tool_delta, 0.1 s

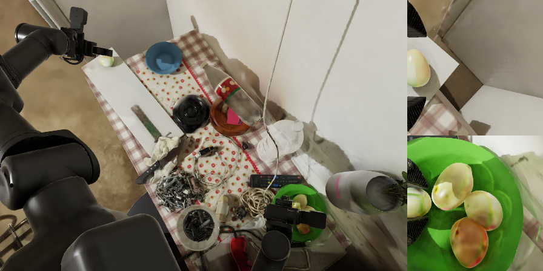R 314 1034 1, 34 93 10, -14 15 -98, 37. L -437 961 636, 9 88 46, 98 0 -19, 79. Camera 1063, 0 96 27, 100 0 0

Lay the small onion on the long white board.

R500500500500500500463 L501501499500500500499
